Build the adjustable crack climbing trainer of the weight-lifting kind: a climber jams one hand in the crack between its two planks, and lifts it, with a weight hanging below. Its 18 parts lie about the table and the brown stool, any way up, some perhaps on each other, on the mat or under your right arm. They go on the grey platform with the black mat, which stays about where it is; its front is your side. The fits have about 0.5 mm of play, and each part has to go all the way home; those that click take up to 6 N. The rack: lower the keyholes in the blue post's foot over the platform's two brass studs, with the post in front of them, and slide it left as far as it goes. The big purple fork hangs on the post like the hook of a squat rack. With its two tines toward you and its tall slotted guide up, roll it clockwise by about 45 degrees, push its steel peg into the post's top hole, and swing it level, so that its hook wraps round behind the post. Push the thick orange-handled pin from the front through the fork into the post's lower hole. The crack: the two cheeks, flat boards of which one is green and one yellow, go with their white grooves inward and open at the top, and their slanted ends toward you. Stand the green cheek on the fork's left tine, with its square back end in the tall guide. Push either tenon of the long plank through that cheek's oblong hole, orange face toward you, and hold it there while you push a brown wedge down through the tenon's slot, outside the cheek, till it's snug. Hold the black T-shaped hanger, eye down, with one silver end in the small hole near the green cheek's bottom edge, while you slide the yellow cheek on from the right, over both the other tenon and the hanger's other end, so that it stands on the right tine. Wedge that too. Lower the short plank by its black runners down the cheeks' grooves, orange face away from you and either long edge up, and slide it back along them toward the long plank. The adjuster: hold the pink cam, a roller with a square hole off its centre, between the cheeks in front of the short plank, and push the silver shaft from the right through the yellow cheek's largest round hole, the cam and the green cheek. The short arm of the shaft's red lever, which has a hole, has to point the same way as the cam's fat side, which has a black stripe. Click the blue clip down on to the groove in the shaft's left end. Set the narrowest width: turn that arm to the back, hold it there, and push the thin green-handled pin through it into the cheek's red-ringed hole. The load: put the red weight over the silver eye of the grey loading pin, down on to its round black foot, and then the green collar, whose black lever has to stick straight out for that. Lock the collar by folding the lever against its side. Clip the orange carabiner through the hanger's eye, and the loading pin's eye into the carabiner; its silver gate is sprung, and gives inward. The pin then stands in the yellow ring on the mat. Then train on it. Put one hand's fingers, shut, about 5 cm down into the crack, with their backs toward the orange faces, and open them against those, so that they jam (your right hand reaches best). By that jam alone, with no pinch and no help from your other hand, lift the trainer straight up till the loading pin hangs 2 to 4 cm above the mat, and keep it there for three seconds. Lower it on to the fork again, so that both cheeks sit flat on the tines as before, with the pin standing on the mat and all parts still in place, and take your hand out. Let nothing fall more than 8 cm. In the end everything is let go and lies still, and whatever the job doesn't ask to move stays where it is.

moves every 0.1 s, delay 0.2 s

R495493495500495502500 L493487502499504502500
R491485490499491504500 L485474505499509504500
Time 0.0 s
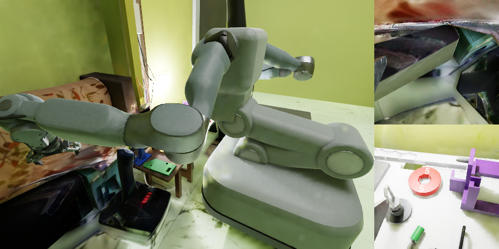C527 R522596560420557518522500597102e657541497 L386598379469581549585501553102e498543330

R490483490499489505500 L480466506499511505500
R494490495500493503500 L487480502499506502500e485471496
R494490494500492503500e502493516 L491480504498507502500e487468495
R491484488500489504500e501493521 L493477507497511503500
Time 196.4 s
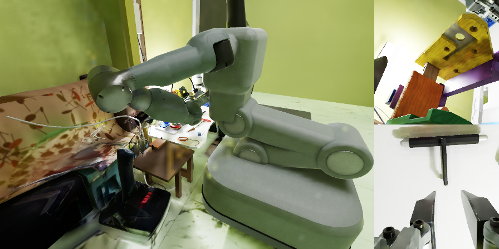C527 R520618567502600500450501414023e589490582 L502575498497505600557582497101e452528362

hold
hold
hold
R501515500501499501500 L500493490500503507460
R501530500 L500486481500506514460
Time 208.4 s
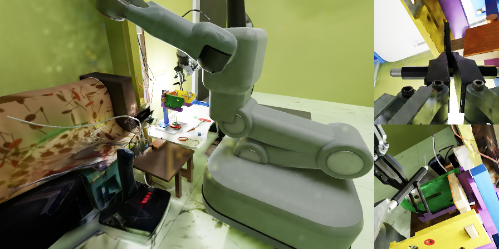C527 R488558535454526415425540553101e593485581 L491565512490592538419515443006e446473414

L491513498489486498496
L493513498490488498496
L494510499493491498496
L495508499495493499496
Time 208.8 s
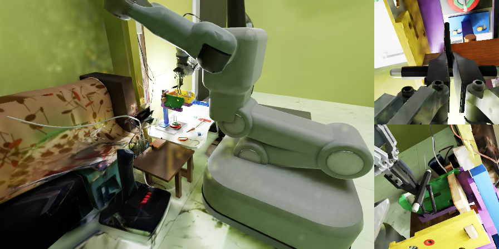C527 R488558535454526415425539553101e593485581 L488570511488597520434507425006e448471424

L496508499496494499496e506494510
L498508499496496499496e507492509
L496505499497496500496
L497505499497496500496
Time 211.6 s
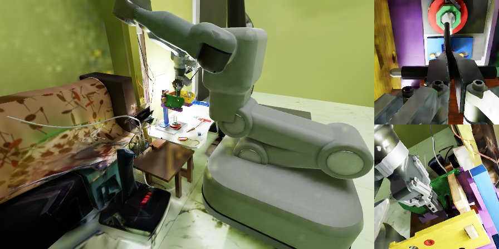C527 R488558535454526415425539553101e593486581 L484588510489599505447498415006e450476436

L501509500
L500507500
L500506500
L500506500e495511499
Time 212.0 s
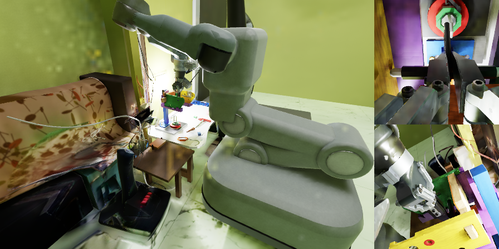C527 R488558535454526415425539553101e593486581 L485591510489599505447498415006e448480437

L500507499e495513498
L501507499
L500504499
L500502499
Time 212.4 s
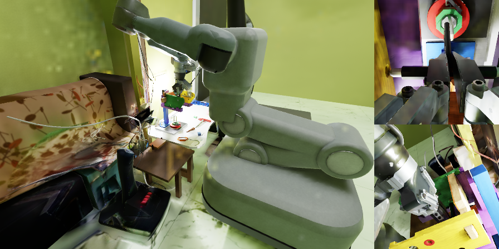C527 R488558535454526415425539553101e593486581 L485594510489599505447498415006e447483437

hold
hold
L499501498501499501496
L498501497
L498500495501501501496
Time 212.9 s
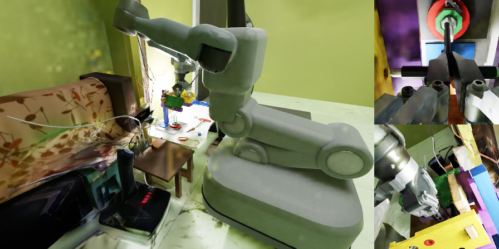C527 R488558535454526415425539553101e593486581 L484594510489599505447498415006e447483437

L497499495
L497500494
L497500494
L497500495
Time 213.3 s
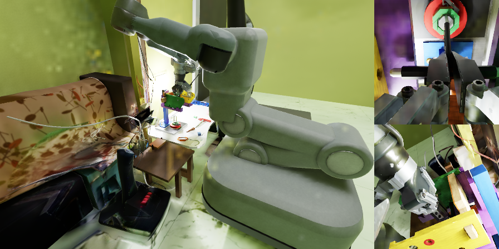C527 R488558535454526415425539553101e593486581 L484594508488599507447499415006e446483435

L497501495e497505496
L498501497e498505498
hold
hold
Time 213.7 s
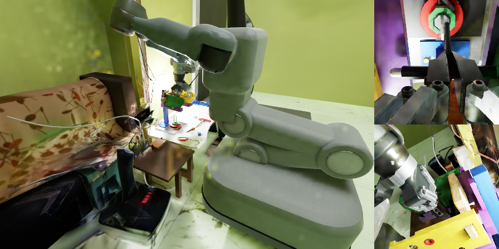C527 R488558535454526415425539553101e593486581 L483594507487599507447499415006e446484434

hold
hold
R501515497506498503460
R502530495512497506460
R502522495508498504460
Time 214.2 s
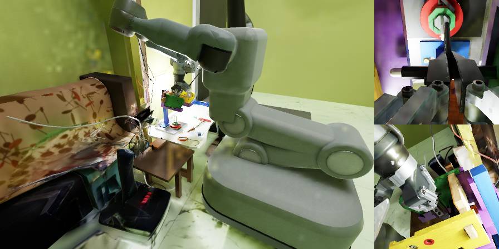C527 R488559535454527416424538553097e593486581 L483594507488599507447499415006e445484434

R503521494508498504478
R503531494512497506490
R503522494507498504500
R503520495507498503500e500505501
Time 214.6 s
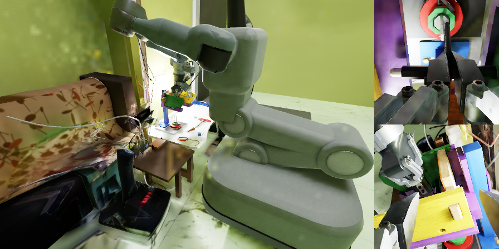C527 R488570534454536419420523556053e592486581 L483594507487599507447499415006e445484434

R502524496509498505500
R501521494508498505500
R501511496504498502500
R502509496503499501500
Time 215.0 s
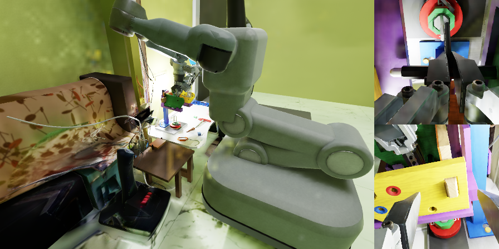C527 R489579532453543423418511556051e591487581 L483594507487599507447499415006e445484434

R501512498505499502500
R502511497504499502500
R502509497503499502500
R502508497503499501500
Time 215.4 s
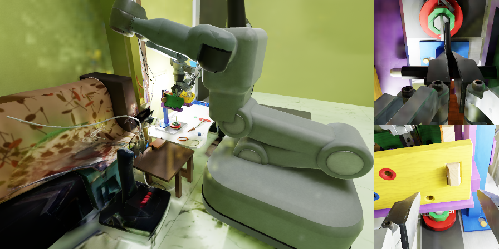C527 R489584532453547425417504555051e591488582 L483594507487599507447499415006e445484434

R501507498502499501500
R501506498502499501500e502506501
R501506499503499501500e504506501
R499505499
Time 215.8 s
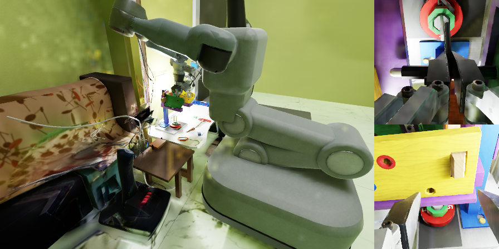C527 R490587531453549426416501554051e590488582 L483594507487599507447499415006e445484434

R500503499
R501502499
hold
hold
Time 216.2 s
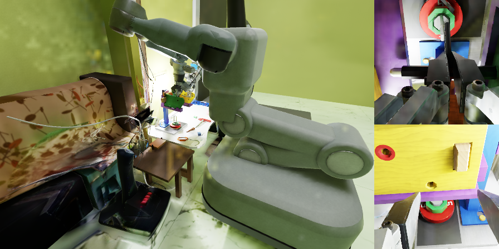C527 R490589530453550427416499554051e591489582 L483594507487599507447499415006e445484434

hold
R498500496
R496500493501500501500
R496500490
R496500490
R497500491
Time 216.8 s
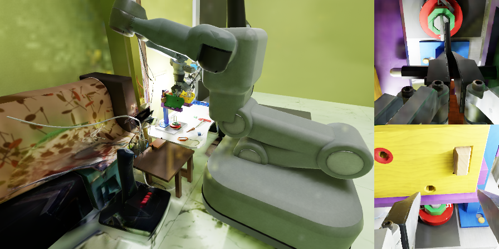C527 R489589529452550428416498554051e590489582 L483594507487599507447499415006e445484434

R497500493
R497500494
R496499494e498504501
R496499493e498504501
